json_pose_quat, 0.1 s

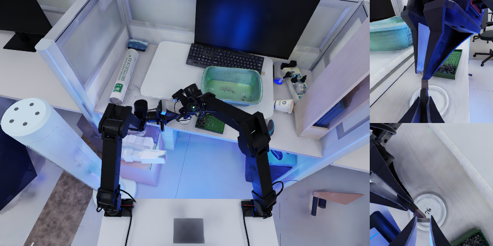R 436 17 17, 36 36 -86, 71 -71 0, 16. L 434 57 -11, 14 -99 -10, -99 -13 -7, 11. Camera -134 29 873, 51 -2 -86, 0 -100 2
{"right": {"position": [0.436, 0.017, 0.017], "rotation": [0.101, -0.893, -0.368, -0.241], "gripper": 0.016}, "left": {"position": [0.434, 0.057, -0.011], "rotation": [0.424, 0.542, -0.503, 0.522], "gripper": 0.011}}

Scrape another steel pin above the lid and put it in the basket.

{"right": {"position": [0.439, -0.013, 0.066], "rotation": [0.088, -0.906, -0.308, -0.277], "gripper": 0.000}, "left": {"position": [0.434, 0.056, -0.009], "rotation": [0.424, 0.540, -0.505, 0.523], "gripper": 0.000}}
